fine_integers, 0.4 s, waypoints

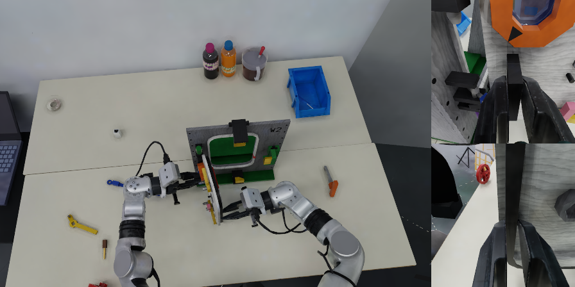R 287 0 160, -18 95 -24, 98 18 0, 10. L 393 63 169, 19 -95 -26, -98 -19 -1, 10. Camera 79 22 1017, 44 -2 -90, -8 -100 -2
28691,46,16000,-12305,-14820,-9608,962,39304,6348,16921,15584,-12875,12041,1013

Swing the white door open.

28651,38,16017,-12300,-14845,-9566,2322,39298,6325,16920,15577,-12878,12038,0
